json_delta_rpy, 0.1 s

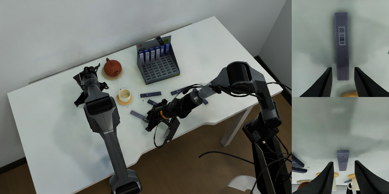R 274 82 29, 48 34 -81, -57 82 1, 31. L 469 273 29, 17 5 -98, 25 -97 0, 30. Camera -250 365 1123, 48 -25 -84, -46 -89 0

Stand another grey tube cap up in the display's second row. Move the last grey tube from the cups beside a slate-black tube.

{"right": {"position": {"x": 0.1, "y": 0.5, "z": -2.1}}, "left": {"position": {"x": 0.7, "y": -0.3, "z": -2.6}}}
